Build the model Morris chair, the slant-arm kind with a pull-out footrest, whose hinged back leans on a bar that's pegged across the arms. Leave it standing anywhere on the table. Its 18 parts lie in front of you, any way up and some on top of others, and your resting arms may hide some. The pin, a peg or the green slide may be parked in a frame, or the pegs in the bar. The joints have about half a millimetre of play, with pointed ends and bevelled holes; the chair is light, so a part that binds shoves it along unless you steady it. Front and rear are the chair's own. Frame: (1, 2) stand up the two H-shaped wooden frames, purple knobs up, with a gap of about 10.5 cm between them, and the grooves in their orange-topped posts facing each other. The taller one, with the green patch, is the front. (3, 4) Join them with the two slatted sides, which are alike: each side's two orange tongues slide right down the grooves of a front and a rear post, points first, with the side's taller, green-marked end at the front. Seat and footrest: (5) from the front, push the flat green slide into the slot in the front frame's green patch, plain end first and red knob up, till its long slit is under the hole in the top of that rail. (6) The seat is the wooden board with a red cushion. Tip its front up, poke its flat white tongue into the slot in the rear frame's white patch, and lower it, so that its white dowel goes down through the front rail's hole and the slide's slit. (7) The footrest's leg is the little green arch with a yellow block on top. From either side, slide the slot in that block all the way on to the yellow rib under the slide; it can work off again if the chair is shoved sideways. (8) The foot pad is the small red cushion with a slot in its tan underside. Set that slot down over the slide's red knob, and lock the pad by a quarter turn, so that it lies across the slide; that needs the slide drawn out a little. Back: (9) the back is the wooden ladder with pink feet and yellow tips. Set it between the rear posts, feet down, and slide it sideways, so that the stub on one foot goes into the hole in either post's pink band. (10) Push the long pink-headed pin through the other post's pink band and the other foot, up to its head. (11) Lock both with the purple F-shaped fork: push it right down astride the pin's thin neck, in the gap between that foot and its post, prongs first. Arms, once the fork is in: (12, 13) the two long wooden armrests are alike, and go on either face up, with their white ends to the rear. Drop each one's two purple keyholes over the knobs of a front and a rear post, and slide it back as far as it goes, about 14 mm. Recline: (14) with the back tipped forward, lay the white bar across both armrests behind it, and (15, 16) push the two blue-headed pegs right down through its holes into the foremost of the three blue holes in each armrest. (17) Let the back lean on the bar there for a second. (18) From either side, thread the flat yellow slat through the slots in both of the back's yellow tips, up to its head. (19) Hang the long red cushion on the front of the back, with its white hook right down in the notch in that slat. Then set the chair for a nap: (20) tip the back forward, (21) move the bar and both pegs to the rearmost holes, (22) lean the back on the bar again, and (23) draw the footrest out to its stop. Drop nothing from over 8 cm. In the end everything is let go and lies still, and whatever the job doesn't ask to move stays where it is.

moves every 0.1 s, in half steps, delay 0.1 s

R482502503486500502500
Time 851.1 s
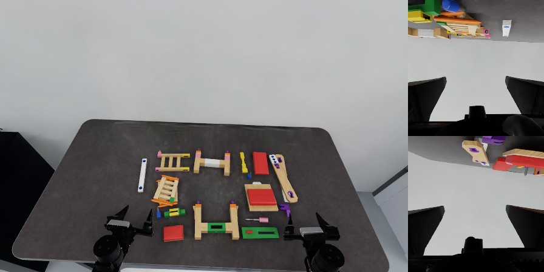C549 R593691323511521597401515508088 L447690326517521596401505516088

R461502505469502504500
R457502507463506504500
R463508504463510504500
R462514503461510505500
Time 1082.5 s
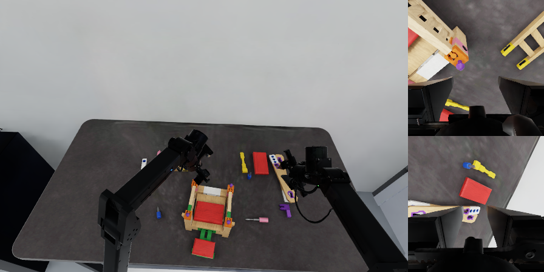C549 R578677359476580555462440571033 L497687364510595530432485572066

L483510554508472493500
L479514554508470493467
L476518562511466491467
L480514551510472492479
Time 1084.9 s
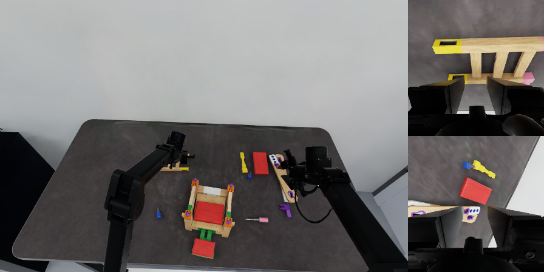C549 R578677359476580555462440571033 L474713398498586550400497501031

L495506509
L498504505
L498504505
L498504505
L498504505
L498504505
L498504505
L500504504
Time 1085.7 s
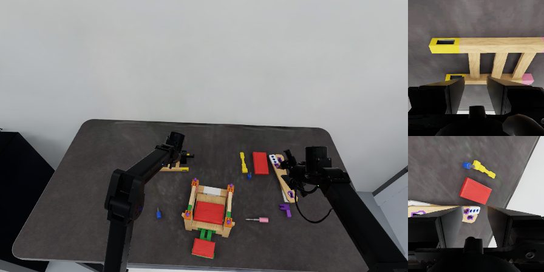C549 R578677359476580555462440571033 L474713398498586551400498500031

L499502503
hold
hold
L500512511502500504500
L502522521
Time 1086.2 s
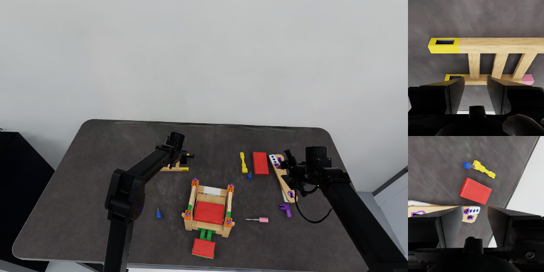C549 R578677359476580555462440571033 L474714399497586551400497499031

L504526520
L505520517
L503508512
L501500508
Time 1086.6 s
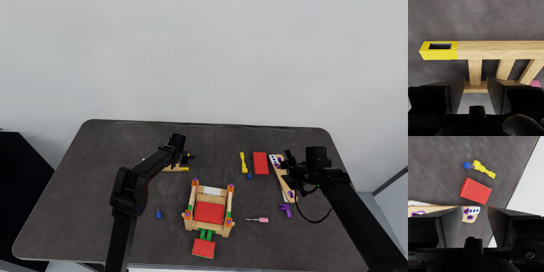C549 R578677359476580555462440571033 L474719401496586551400496499031

L500496506502502499469
L500498504502502499469
L502498504502502499483
L501498502502502499485
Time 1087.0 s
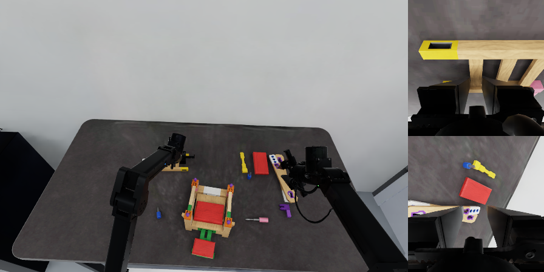C549 R578677359476580555462440571033 L474719402496586551400497498016

L503498501500502500485
L503498501500502500485
R494498492511488495500 L503468497
R490494480521476494500 L503438492498504501490
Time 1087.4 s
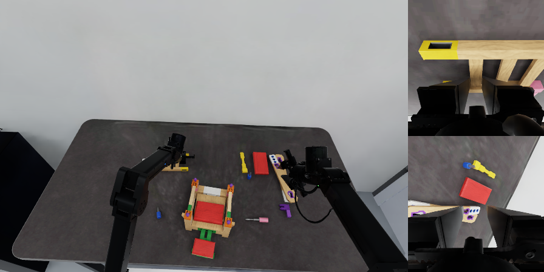C549 R578677358476580555462440570033 L474719402496586551400497499016

R490492487519480494500 L504444494
R489494494517482495500 L512442487500512500490
R489502494519480494500 L518442471494520502490
R485502491521476494500 L523432467495522504490
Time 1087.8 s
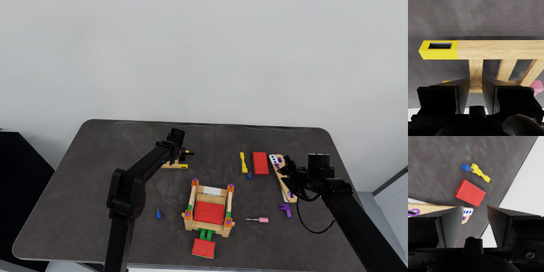C549 R576677355472575560452435558033 L474710400498587550400496502016

R484502493525474492500 L528430463495528504490
R482504494527472491500 L529436456493532505490
R486504497521476494500 L525452460493528505490
R484504498524474495500 L528454456493530505490
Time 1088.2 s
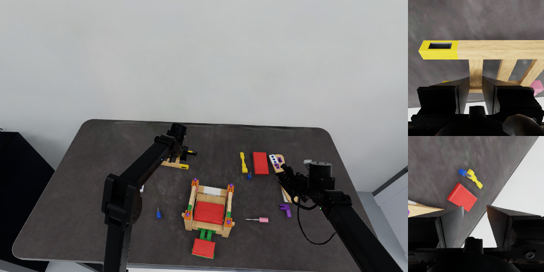C549 R573679353465568565442430542033 L479698393503589546402494518016

R483508496529470492500 L531454449492536506490
R486504497524478495500 L523464462493528503490
R485502500526476494500 L527464461494530502490
R482508499529472492500 L529466449492534506490
